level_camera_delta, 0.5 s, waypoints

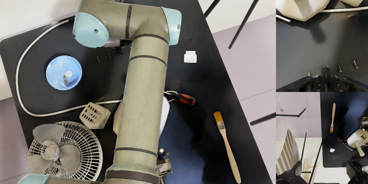R 333 538 30, -12 88 46, -96 1 -27, 88. L -56 941 341, 9 97 -24, -99 7 -7, 2. Camera 968, 0 98 22, 100 0 0

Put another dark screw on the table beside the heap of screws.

L500505500500500500498
